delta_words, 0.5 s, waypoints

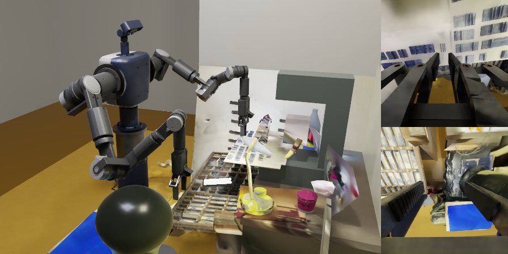R -43 764 1282, 0 100 -2, -37 -2 -93, 75. L 280 684 1770, 3 100 -2, -45 0 -89, 19. Camera 747, 0 34 94, 100 0 0

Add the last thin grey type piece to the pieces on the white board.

R right 0 L left 79 up 54 away 8 cw 17 open 1
